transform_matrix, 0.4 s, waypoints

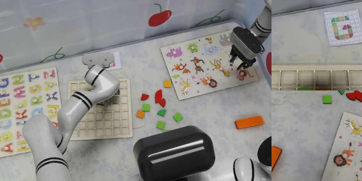R 374 -380 132, -6 16 -98, 94 35 0, 30. L 430 62 26, 25 -5 -97, -22 -97 0, 24. Camera -47 97 1212, 36 -11 -93, -28 -96 0
right matrix: -0.346 0.937 -0.059 0.374 0.922 0.351 0.163 -0.380 0.174 0.002 -0.985 0.132; gripper: 0.030
left matrix: 0.942 -0.223 0.250 0.430 -0.217 -0.975 -0.053 0.062 0.256 -0.005 -0.967 0.026; gripper: 0.024

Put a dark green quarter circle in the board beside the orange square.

right matrix: -0.346 0.937 -0.059 0.374 0.922 0.350 0.164 -0.380 0.174 0.003 -0.985 0.132
left matrix: 0.942 -0.223 0.250 0.435 -0.217 -0.975 -0.054 0.061 0.256 -0.003 -0.967 0.022; gripper: 0.020
